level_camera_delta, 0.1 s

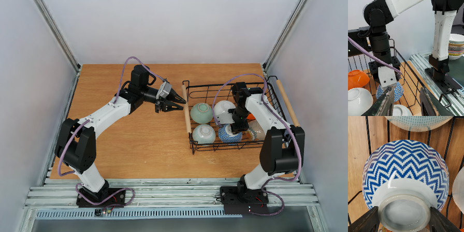R 277 839 428, 0 100 -3, -11 3 99, 48. L 32 644 427, 95 6 -31, -32 3 -95, 27. Camera 941, 0 86 51, 100 -1 0

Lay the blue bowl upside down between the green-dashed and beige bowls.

R502511500502500501494 L500500500500500500501
